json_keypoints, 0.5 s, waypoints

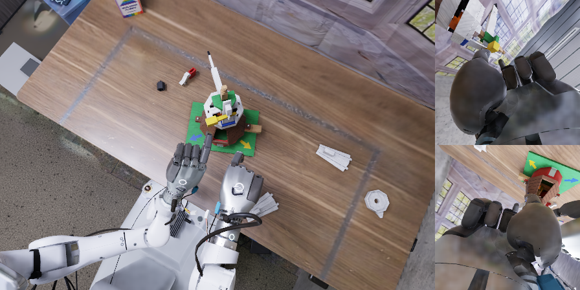R 440 -128 235, 48 5 -87, -87 9 -48, 24, tips -36 -149 236, -34 -180 237, -13 -152 139, 9 -147 136, 26 -157 126. L 472 -21 249, 99 16 1, -1 0 100, 26, tips -35 141 237, -35 175 237, -12 143 142, 9 141 144, 23 151 131. Camera 318 -134 956, 20 11 -97, 48 -88 0
{"right": {"points": [382.0, -134.2, 340.3, 459.2, -129.8, 245.9, 420.7, -126.1, 224.9], "thumb": [-35.7, -149.3, 236.1], "index": [-33.5, -180.4, 237.2], "middle": [-13.5, -151.8, 139.1], "ring": [8.7, -147.2, 136.1], "little": [26.3, -157.0, 125.7]}, "left": {"points": [353.9, -40.8, 247.0, 472.0, -21.5, 271.7, 472.6, -21.3, 225.5], "thumb": [-35.4, 140.8, 237.4], "index": [-34.5, 174.6, 236.7], "middle": [-11.8, 143.5, 142.3], "ring": [9.2, 141.4, 143.8], "little": [23.3, 151.0, 131.4]}}

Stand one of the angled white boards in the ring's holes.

{"right": {"points": [321.3, -135.4, 264.4, 406.8, -155.8, 179.4, 369.3, -174.7, 159.1], "thumb": [-35.2, -150.2, 235.9], "index": [-33.3, -179.6, 237.0]}, "left": {"points": [354.0, -40.7, 247.1, 472.1, -21.4, 273.2, 472.7, -21.2, 224.2], "thumb": [-35.1, 141.4, 237.1], "index": [-34.3, 174.0, 236.5], "middle": [-11.9, 143.5, 142.3]}}
